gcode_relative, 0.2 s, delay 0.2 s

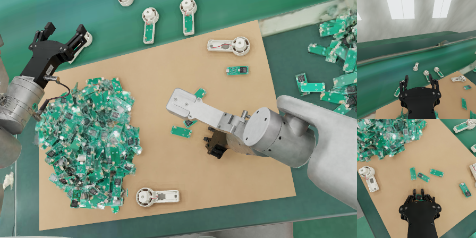R 294 -59 15, 19 55 -81, 94 -34 -1, 18. L 458 210 199, 95 -16 -29, -15 -99 3, 71. Camera 147 -198 701, 24 29 -93, 8 -96 -28

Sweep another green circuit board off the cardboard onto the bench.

T1 G91 G1 X-4.5 Y-33.8 Z0.7 A0.0 B0.1 C1.3 S17.3
